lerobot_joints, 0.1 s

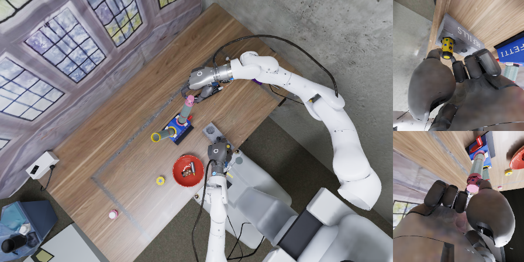R joints -18 -53 -31 -92 -10 20 40, 610 -122 265, -1 43 -90, -95 -30 -13, 28, tips -48 -142 236, -45 -181 236, -17 -140 135, 2 -140 134, 18 -144 125. L joints 59 33 40 -132 51 13 -38, 342 -100 100, -13 -35 -93, 94 -33 -1, 28, tips -60 146 227, -59 185 228, -28 144 137, -6 147 132, 11 152 128. Camera 395 82 1123, 11 -13 -98, -74 -68 0
{"right_j1.pos": -18.1, "right_j2.pos": -53.0, "right_j3.pos": -31.4, "right_j4.pos": -92.4, "right_j5.pos": -9.7, "right_j6.pos": 19.6, "right_j7.pos": 40.3, "right_grip.pos": 29, "right_thumb_x.pos": -47.5, "right_thumb_y.pos": -142.5, "right_thumb_z.pos": 235.6, "right_index_x.pos": -45.2, "right_index_y.pos": -181.4, "right_index_z.pos": 235.6, "right_middle_x.pos": -16.7, "right_middle_y.pos": -140.0, "right_middle_z.pos": 135.4, "right_ring_x.pos": 2.3, "right_ring_y.pos": -140.3, "right_ring_z.pos": 134.4, "right_little_x.pos": 17.9, "right_little_y.pos": -144.4, "right_little_z.pos": 124.9, "left_j1.pos": 58.7, "left_j2.pos": 33.1, "left_j3.pos": 40.0, "left_j4.pos": -131.7, "left_j5.pos": 51.4, "left_j6.pos": 12.7, "left_j7.pos": -37.6, "left_grip.pos": 29, "left_thumb_x.pos": -59.7, "left_thumb_y.pos": 146.0, "left_thumb_z.pos": 227.4, "left_index_x.pos": -59.3, "left_index_y.pos": 185.2, "left_index_z.pos": 227.6, "left_middle_x.pos": -27.5, "left_middle_y.pos": 143.7, "left_middle_z.pos": 136.6, "left_ring_x.pos": -6.1, "left_ring_y.pos": 147.5, "left_ring_z.pos": 132.2, "left_little_x.pos": 11.1, "left_little_y.pos": 151.9, "left_little_z.pos": 127.8}

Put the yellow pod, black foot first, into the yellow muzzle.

{"right_j1.pos": -18.1, "right_j2.pos": -53.0, "right_j3.pos": -31.5, "right_j4.pos": -92.2, "right_j5.pos": -9.7, "right_j6.pos": 19.6, "right_j7.pos": 40.4, "right_grip.pos": 0, "right_thumb_x.pos": -47.5, "right_thumb_y.pos": -142.4, "right_thumb_z.pos": 235.6, "right_index_x.pos": -45.2, "right_index_y.pos": -181.3, "right_index_z.pos": 235.6, "right_middle_x.pos": -16.7, "right_middle_y.pos": -140.0, "right_middle_z.pos": 135.4, "right_ring_x.pos": 2.3, "right_ring_y.pos": -140.3, "right_ring_z.pos": 134.5, "right_little_x.pos": 17.9, "right_little_y.pos": -144.5, "right_little_z.pos": 124.8, "left_j1.pos": 58.4, "left_j2.pos": 33.0, "left_j3.pos": 39.5, "left_j4.pos": -132.8, "left_j5.pos": 51.3, "left_j6.pos": 13.3, "left_j7.pos": -38.5, "left_grip.pos": 0, "left_thumb_x.pos": -59.7, "left_thumb_y.pos": 146.0, "left_thumb_z.pos": 227.4, "left_index_x.pos": -59.3, "left_index_y.pos": 185.2, "left_index_z.pos": 227.6, "left_middle_x.pos": -27.5, "left_middle_y.pos": 143.7, "left_middle_z.pos": 136.6, "left_ring_x.pos": -6.1, "left_ring_y.pos": 147.5, "left_ring_z.pos": 132.2, "left_little_x.pos": 11.2, "left_little_y.pos": 151.8, "left_little_z.pos": 127.9}
